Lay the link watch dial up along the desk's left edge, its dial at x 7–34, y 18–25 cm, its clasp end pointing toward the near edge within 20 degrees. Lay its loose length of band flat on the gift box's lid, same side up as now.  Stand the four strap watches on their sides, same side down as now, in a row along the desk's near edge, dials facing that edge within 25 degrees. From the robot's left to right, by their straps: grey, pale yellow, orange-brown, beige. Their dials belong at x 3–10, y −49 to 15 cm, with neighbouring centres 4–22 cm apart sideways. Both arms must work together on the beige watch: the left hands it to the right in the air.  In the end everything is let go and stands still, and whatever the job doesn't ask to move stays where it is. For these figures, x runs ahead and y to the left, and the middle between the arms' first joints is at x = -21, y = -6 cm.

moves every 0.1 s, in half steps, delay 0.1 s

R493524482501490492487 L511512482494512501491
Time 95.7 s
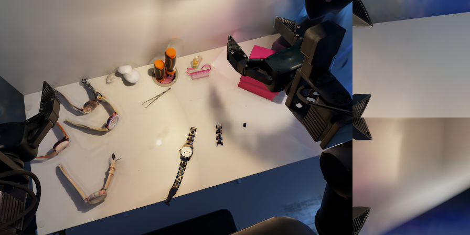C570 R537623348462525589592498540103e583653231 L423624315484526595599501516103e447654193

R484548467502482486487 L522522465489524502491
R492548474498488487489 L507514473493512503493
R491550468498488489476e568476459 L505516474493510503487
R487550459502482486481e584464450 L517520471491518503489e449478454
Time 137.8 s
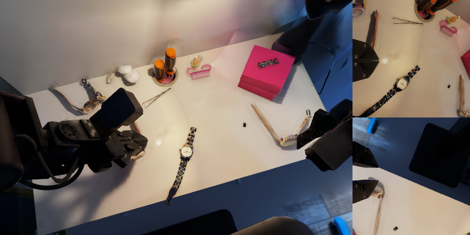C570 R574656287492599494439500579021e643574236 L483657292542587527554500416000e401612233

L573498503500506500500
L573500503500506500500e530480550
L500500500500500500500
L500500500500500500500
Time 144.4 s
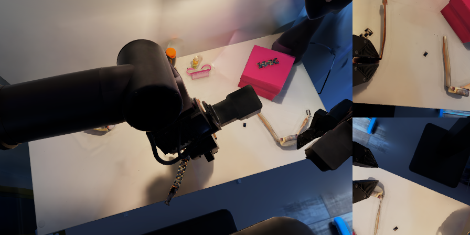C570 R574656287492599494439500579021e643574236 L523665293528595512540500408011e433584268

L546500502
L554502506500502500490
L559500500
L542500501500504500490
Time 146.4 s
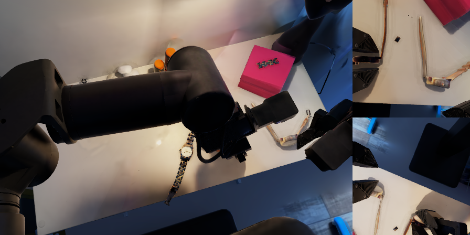C570 R574656287492599494439500579021e643574236 L539673294529595512537500407027e449589272

hold
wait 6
L500472500
L500444502
L488418512
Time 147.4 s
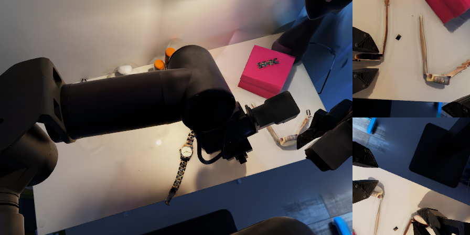C570 R574656287492599494439500579021e643574236 L539670293529595510537499407027e448587272

L475408516
L453436524505496497500
L436466529505492495500
L429486524503492496500
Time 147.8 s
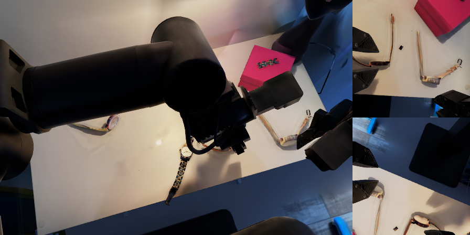C570 R574656287492599494439500579021e643574236 L532656295530595512538500407027e442580271

L431492522501492496500e433490478
L431498520501492496500e432492474
L424500525503492496500
L427502522501494496500
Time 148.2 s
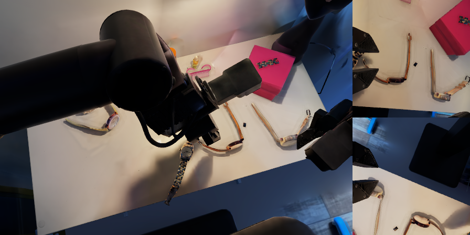C570 R574656287492599494439500579021e643574236 L517654300532593515543500410027e427579265

L427502520501492496500
L430502518501492496500
L427502520501494496500
L427502520501494496500
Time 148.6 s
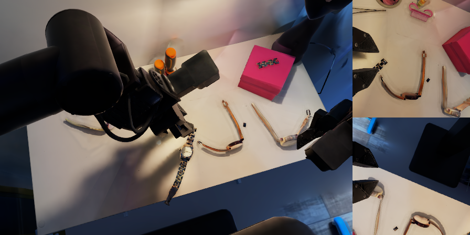C570 R574656287492599494439500579021e643574236 L504655304534593517546499411027e416581260

L427504520501492496500
L429504520501492496500
L429504520503492496500e453494455
L430504518503492496500
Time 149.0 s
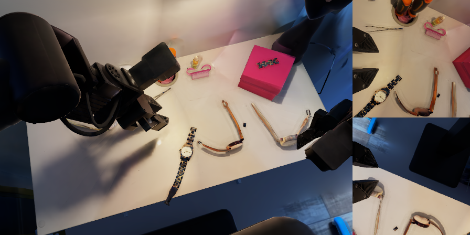C570 R574656287492599494439500579021e643574236 L490656308536591519550498414027e407582251

L424506519501492496500
L425506519501492496500
L425506519501490496500
L428506518501492496500
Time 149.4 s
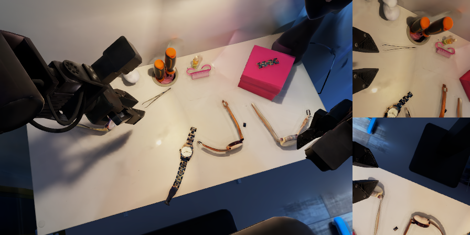C570 R574656287492599494439500579021e643574236 L476657312538590522554498416027e399581243

L425508519501492496500
L425508519501490496500
L427508520501490496500e480514464
L434508517501492496500e483514469
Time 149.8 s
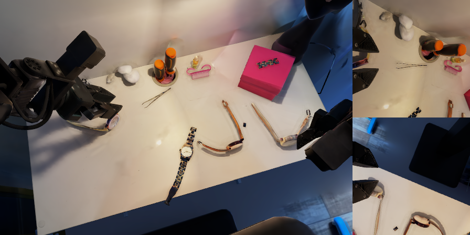C570 R574656287492599494439500579021e643574236 L462658316540588525559497419027e394582235

L447508513501494496500
L455506510
L470506507500496498500
L476504508
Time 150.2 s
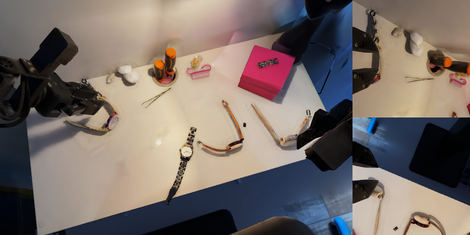C570 R574656287492599494439500579021e643574236 L452659319541587527561496421027e392583231

L477504506
L477504504500498500500
L481502505
L481502505498496500500
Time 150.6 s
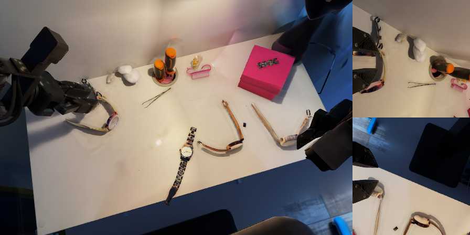C570 R574656287492599494439500579021e643574236 L448659320541587528562496422027e391584229

L483502505
L483502503
L487502504502498498500
L491500503
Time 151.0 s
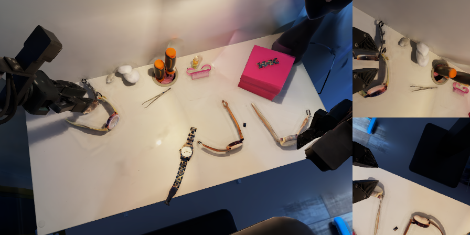C570 R574656287492599494439500579021e643574236 L445660321541587528563495422027e391584229

L494502499
hold
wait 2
L500518498
L499538496
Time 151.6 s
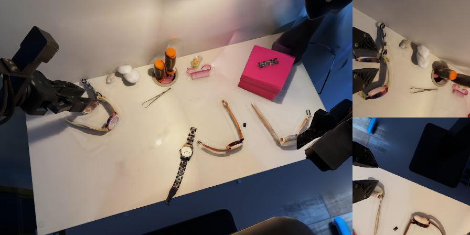C570 R574656287492599494439500579021e643574236 L445660321541586529563496423027e390584228

L497550493
L495550495
L496542497
L500536498
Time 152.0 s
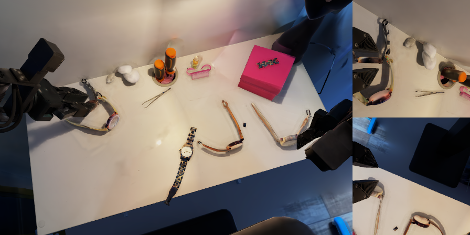C570 R574656287492599494439500579021e643574236 L444668320542586529563496423027e390587228

L502520500498500502472
L500508500498500502472
L500500502500502500482
L500500502500500500490
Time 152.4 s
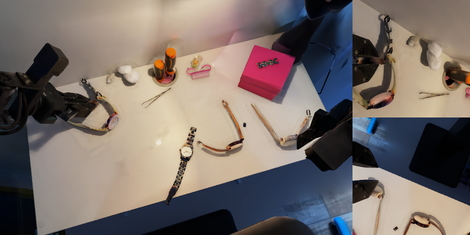C570 R574656287492599494439500579021e643574236 L445672320541587528563495423011e391588228

L498500502500500500490
L500500502500500500490
L500484498
L503466496
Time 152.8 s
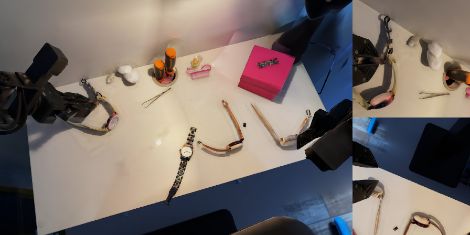C570 R574656287492599494439500579021e643574236 L444671320541587528563495423011e391588228

L501446496
L501438496
L500442498
L502450498
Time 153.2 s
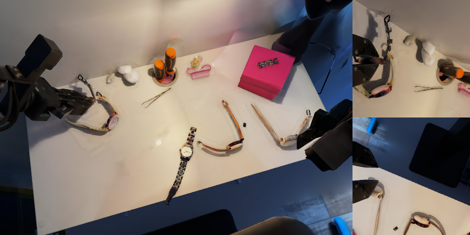C570 R574656287492599494439500579021e643574236 L445662318541587528563494423011e390585227

L500470498e497502493
L500488500e499508496
hold
hold
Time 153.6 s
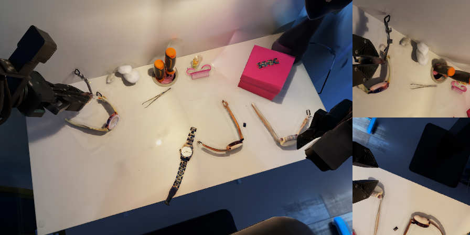C570 R574656287492599494439500579021e643574236 L445657319541587528563495423011e390584226

hold
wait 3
L509498485500504500490
L515498470500508500490
L525498452500512500490
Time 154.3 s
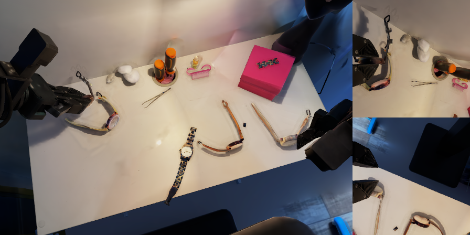C570 R574656287492599494439500579021e643574236 L446657316542587527562495422011e389584225

L529500440502514500490
L523500451500512500490
L521502451500512502490
L527500442500514502490
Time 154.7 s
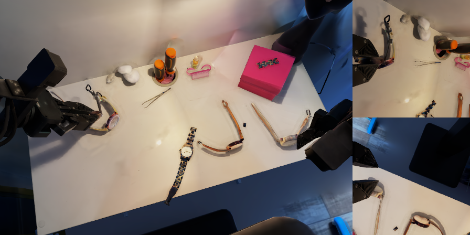C570 R574656287492599494439500579021e643574236 L452657306545586524554495416011e387584220

L527500442500514500490
L526500444500514500490
L529500438500514500490
L529498440500514500490
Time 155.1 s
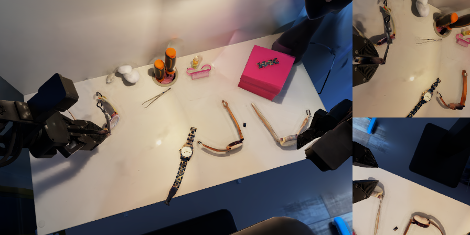C570 R574656287492599494439500579021e643574236 L458657294547586519545495411011e386583214

L527498442500514500490
L529500438500516500490e496510475
L529500442500514502490e498510477
L529510440500514500490
